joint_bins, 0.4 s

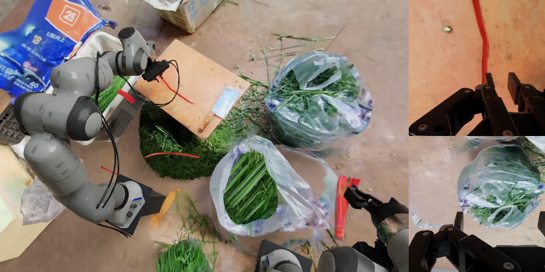R joints -4 -64 -7 -162 -4 126 -7, 344 -446 788, 48 -1 -88, 0 100 -1, 88. L joints -6 30 15 -110 -11 138 -42, 620 474 474, 0 0 -100, -85 52 0, 23. Camera 213 -133 1444, 19 25 -95, 37 -91 -17

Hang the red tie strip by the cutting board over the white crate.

128 128 128 128 128 128 128 255 128 142 124 133 124 138 127 65
